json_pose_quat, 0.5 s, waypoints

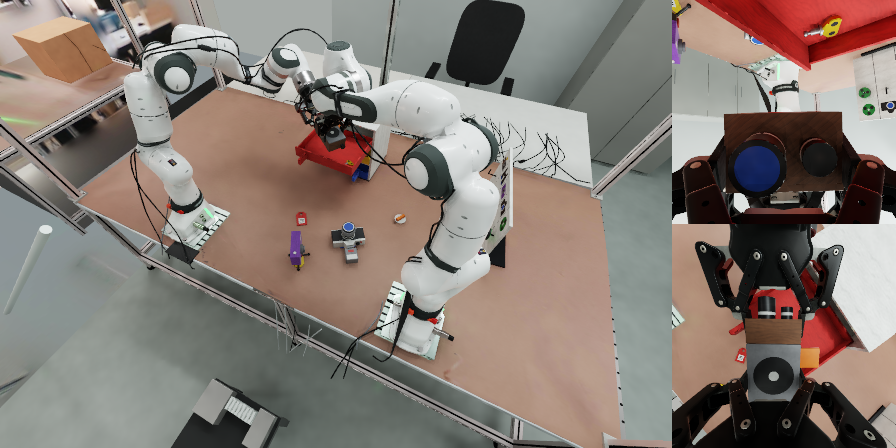R 372 4 371, 11 11 -99, 79 -62 2, 73. L 411 55 376, -51 -70 -50, 79 -61 5, 73. Camera -466 -403 1069, 53 25 -81, 43 -90 0
{"right": {"position": [0.372, 0.004, 0.371], "rotation": [0.024, -0.897, -0.436, -0.072], "gripper": 0.073}, "left": {"position": [0.411, 0.055, 0.376], "rotation": [0.240, 0.780, 0.373, -0.441], "gripper": 0.073}}

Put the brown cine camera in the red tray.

{"right": {"position": [0.371, 0.003, 0.371], "rotation": [0.025, -0.897, -0.437, -0.069], "gripper": 0.033}, "left": {"position": [0.411, 0.055, 0.375], "gripper": 0.088}}
